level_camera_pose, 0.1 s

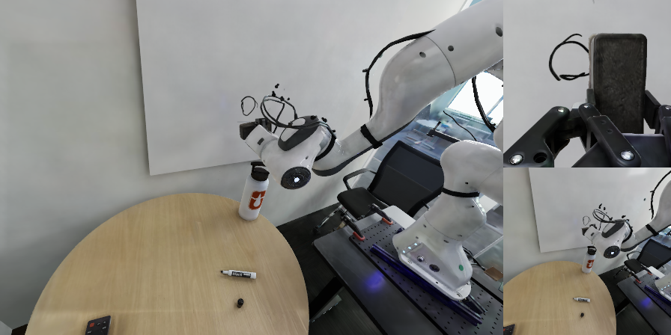R 81 286 699, -22 12 97, 24 97 -6, 48. Camera 671, 12 54 83, 98 -21 0
R520572425478512597524597494048

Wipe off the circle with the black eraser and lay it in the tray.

R514568436471495595522597512008
